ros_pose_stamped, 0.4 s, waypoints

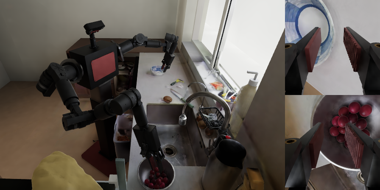R 732 -422 129, 34 -2 -94, -94 0 -34, 31. L 244 546 82, -36 19 -92, 81 -43 -40, 33. Camera 929 -826 824, -46 68 -57, 83 56 0
right_pose: {position: {x: 0.7319, y: -0.4224, z: 0.1294}, orientation: {x: -0.696, y: 0.696, z: -0.130, w: 0.115}}
right_gripper: {position: 0.0309}
left_pose: {position: {x: 0.2437, y: 0.5462, z: 0.0821}, orientation: {x: -0.838, y: -0.505, z: 0.107, w: 0.176}}
left_gripper: {position: 0.0328}

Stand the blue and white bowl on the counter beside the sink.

right_pose: {position: {x: 0.7320, y: -0.4223, z: 0.1296}, orientation: {x: -0.696, y: 0.697, z: -0.130, w: 0.116}}
right_gripper: {position: 0.0336}
left_pose: {position: {x: 0.2323, y: 0.5519, z: 0.0534}, orientation: {x: -0.838, y: -0.505, z: 0.106, w: 0.176}}
left_gripper: {position: 0.0341}
